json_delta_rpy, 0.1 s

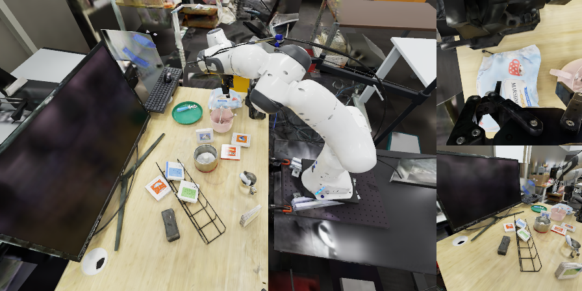R 461 -448 127, -26 3 -97, 11 99 0, 87. Camera 384 525 925, 9 -59 -80, -99 -15 0

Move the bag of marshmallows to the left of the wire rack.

{"arm": {"position": {"x": -3.6, "y": -1.9, "z": -7.5}, "rotation": {"roll": 0.0, "pitch": -0.7, "yaw": -0.1}}}
